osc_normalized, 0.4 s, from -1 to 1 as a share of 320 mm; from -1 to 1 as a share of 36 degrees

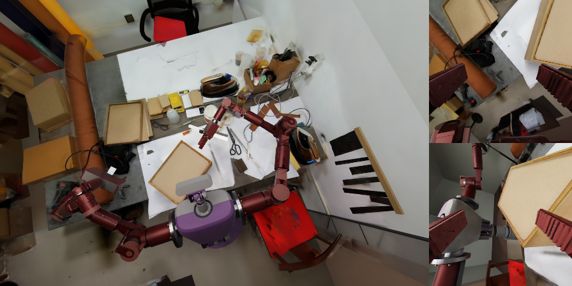R 397 -72 316, -61 74 -29, 44 0 -90, 92. L 347 396 433, 27 2 -96, -66 -73 -19, 92. Camera 139 -80 1417, 22 -7 -97, -29 -96 0

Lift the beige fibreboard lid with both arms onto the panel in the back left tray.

[0.015, 0.119, -0.120, 0.150, 0.208, -0.074, -1.00, 0.000, 0.000, 0.000, 0.000, 0.000, 0.000, -1.00]
